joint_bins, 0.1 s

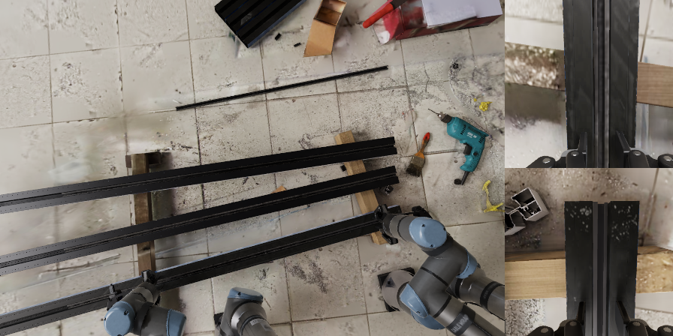R joints -53 -64 -143 -62 91 125, 289 -272 117, 0 2 -100, -100 -4 0, 32. L joints -28 -71 -137 -61 90 -30, 259 543 129, 0 1 -100, 100 4 0, 31. Camera 487 147 1198, 9 -2 -100, -23 -97 0

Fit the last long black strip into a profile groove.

128 129 129 126 128 128 101 128 129 129 126 128 128 102
